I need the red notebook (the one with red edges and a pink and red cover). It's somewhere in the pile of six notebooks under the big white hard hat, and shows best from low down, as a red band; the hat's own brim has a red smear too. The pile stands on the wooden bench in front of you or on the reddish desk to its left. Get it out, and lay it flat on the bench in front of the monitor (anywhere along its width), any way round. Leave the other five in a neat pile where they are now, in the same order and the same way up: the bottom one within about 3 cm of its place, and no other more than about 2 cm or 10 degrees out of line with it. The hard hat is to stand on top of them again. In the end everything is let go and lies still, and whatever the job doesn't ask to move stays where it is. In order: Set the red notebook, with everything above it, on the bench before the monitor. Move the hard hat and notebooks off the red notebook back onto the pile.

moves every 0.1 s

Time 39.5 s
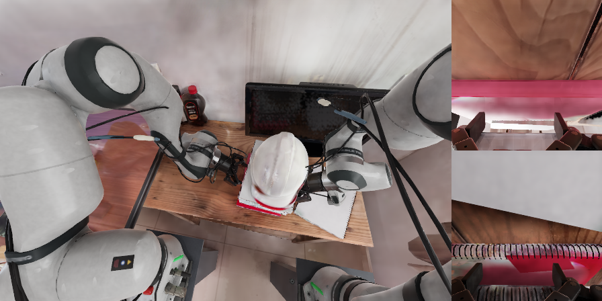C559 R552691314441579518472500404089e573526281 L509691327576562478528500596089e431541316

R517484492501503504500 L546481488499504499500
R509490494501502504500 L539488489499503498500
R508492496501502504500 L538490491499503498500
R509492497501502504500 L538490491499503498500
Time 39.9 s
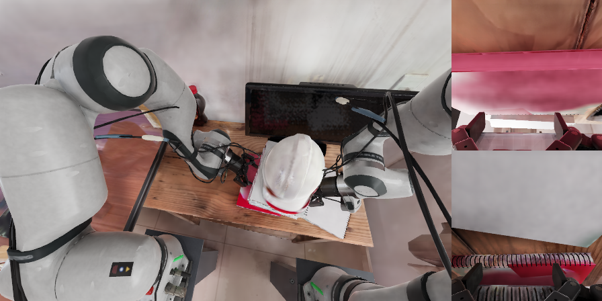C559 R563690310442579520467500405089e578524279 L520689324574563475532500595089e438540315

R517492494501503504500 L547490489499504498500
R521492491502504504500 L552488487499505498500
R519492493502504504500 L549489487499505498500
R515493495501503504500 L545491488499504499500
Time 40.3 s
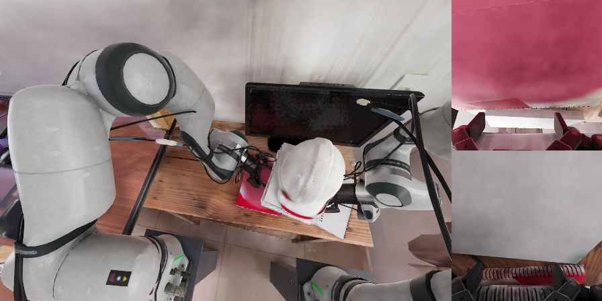C559 R577690304443579524461500408089e585524277 L535689321571564471538499593089e447543314

R516493495501503504500 L546491488498504499500
R518493495502503504500 L548489487499504499500
R519493495502503504500 L549488487499504498500
R518493495502503504500 L548488486499504499500
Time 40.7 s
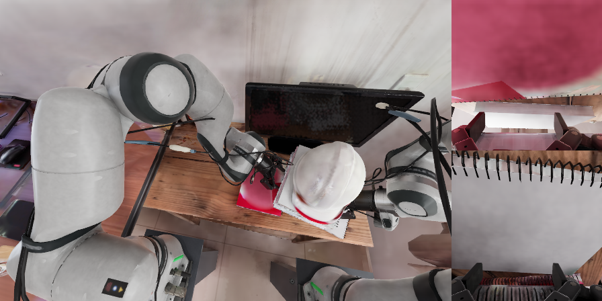C559 R590690299445579527456500410089e591525275 L549689318568566468543499590089e456546313

R518493495501503504500 L547489487498504499500
R517493496502503504500 L547489487498504499500
R518493497502503504500 L547490487499504499500
R518495496502503504500 L547491486499504499500
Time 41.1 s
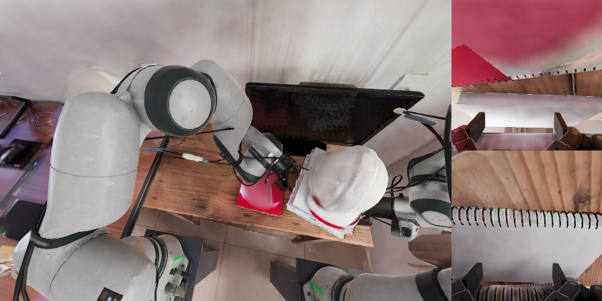C559 R603690294446579530451500413089e597527274 L563689316565568465548500588089e465549310

R515495497502503503500 L543491486498504499500
R512500499502503503500 L540496487498504498500
R509505501502502504500 L538501488498503498500
R502509505502501504500 L529505490498502498500
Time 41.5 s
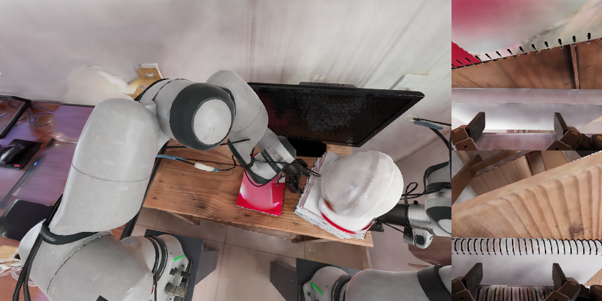C559 R612693290448579532448500415089e602530274 L573692314562569463552500586089e472554308

R495510507502500504500 L521504491
R490503508502500503500 L511498495
R492499507503499503500 L506494498498500498500
R496500504503500503500 L509490497498501497500
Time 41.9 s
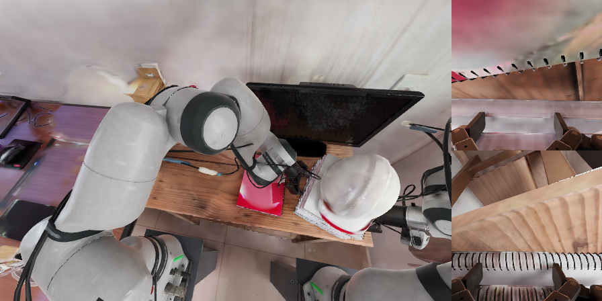C559 R614697290447578532447499415089e605535276 L575697313562569462552500585089e474559308

R498504503502500503500 L509489496498501498500
R501505501 L509490497
R502502502 L506492499
R500500500500500500500 L500500500500500500500
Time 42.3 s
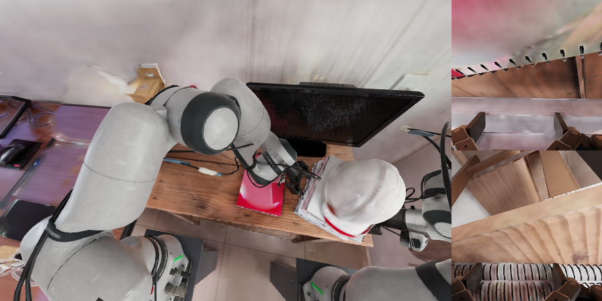C559 R615701289446577533447499415089e608539277 L575697313562568461553500585089e474559308

hold
R499501499 L501499499
L505495499
R498498502501500501500 L507492498
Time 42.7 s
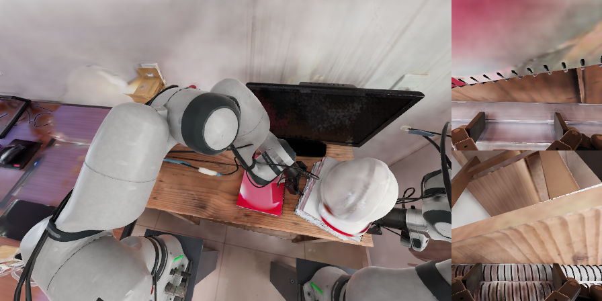C559 R616701288446578532448499415089e608539277 L575698313561569461553501585089e474559308

R497497503 L510489497499500498500
R496496503502500502500 L511486496
R495495504 L512486495498500497500
R500495501 L510490496498499497500
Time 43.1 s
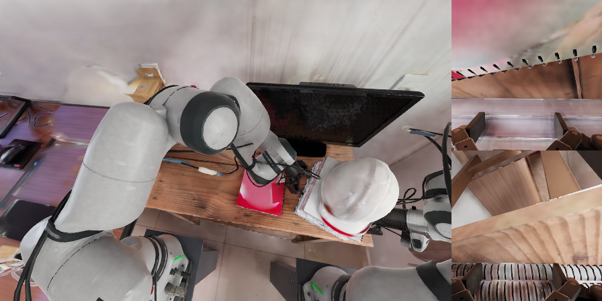C559 R616701288446577533448500415089e609538276 L575697314562568461553500585089e474558308

R504496498 L507494497498499497500
R506495497 L503499499
R507495495 L500503501
R506494495 L493505505
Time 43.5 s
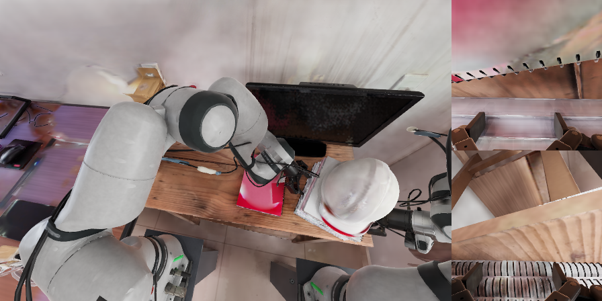C559 R618699287445576534447500415089e609538275 L575697314563566461553500585089e472559310

R506493495 L487505510
R512486492 L481491514
R517480488 L479477513
R523469485 L475464514
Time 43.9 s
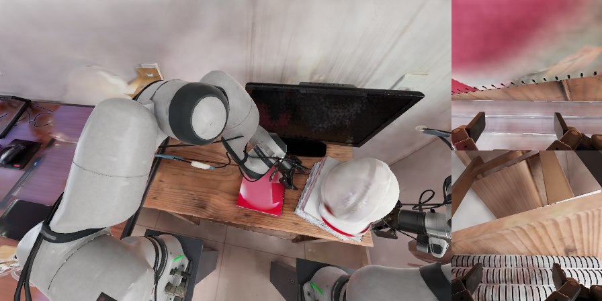C559 R623692284445577534448500415089e609533271 L568693319564566461552500585089e468554311

R525463482 L473461515
R524457483 L471457515
R522454484 L472454514
R511473490 L483471507
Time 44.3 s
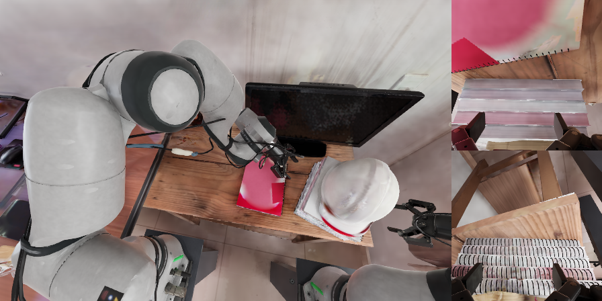C559 R632677279445576534447500415089e607524263 L558677325564566461552500585089e460540308

R503493496 L494492501
R497507498 L501507497
R500504499 L501504500
R503499500 L500497502
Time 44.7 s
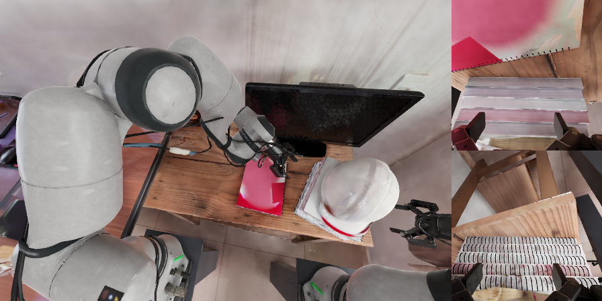C559 R633675278445576533448499415089e606523262 L557675325564566461552500585089e459539307

R502499499 L499498501
hold
hold
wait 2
R500493500499500497500 L497493496
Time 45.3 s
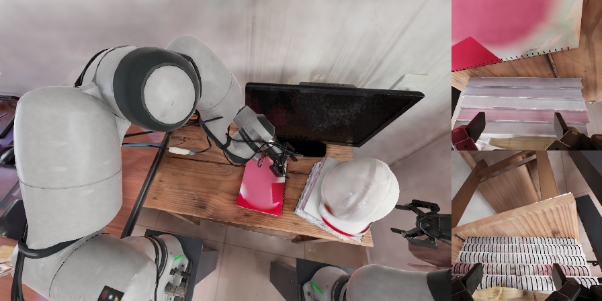C559 R633675278445577533448500415089e605521261 L557675325564566461552500585089e458537306

R500486500497500494500 L494486492
R499476500494501490500 L490476487
R498472500493501489500 L489472486
R498476499494500491500 L490477487
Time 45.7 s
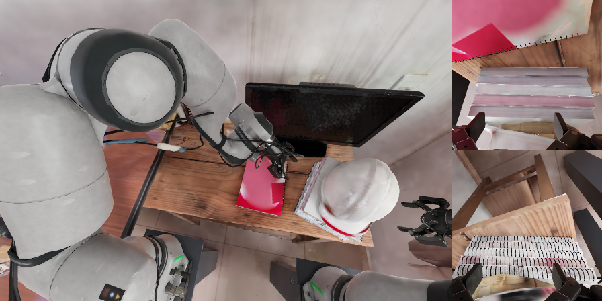C559 R634666278456586528447500415089e595512253 L553666320564566461553500585089e456530302

R498481498495500493500 L493482490
R500492498497500496500 L497492495
R499498500 L500497499
hold
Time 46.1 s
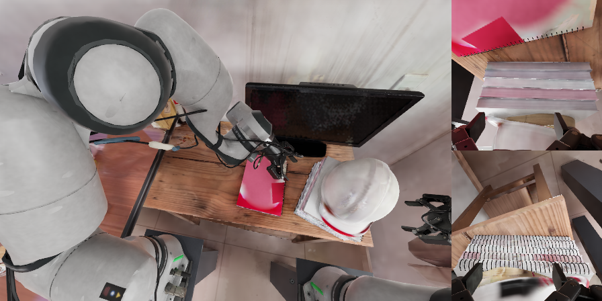C559 R633663277460588525447500415089e590508247 L552662318564566461553500585089e454526299

hold
hold
hold
hold
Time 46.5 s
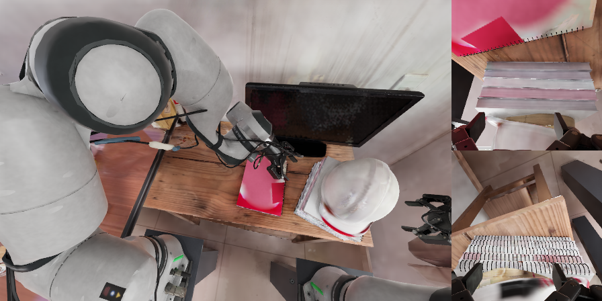C559 R633663278460588525447500415089e590508247 L552662319564566461552500585089e454526299

hold
hold
hold
hold
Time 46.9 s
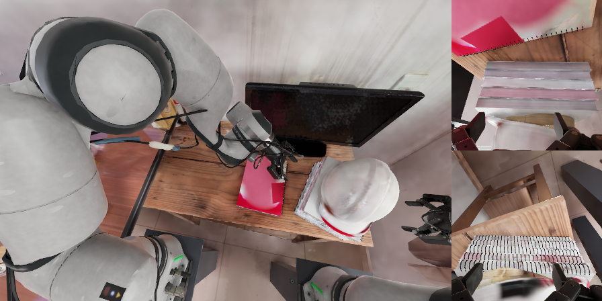C559 R633663278460588525447500415089e590508247 L552662319564566461552500585089e454526299

hold
hold
hold
hold
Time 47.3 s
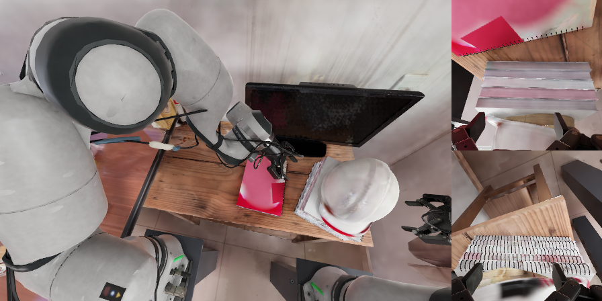C559 R633663278460588525447500415089e590508247 L552662319564566461552500585089e454526299

hold
hold
hold
hold
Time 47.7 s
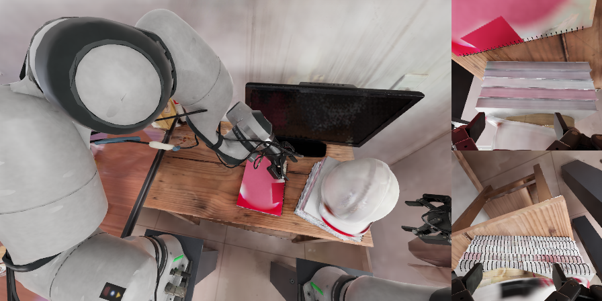C559 R633663278460588525447500415089e590508247 L552662319564566461552500585089e454526299

done
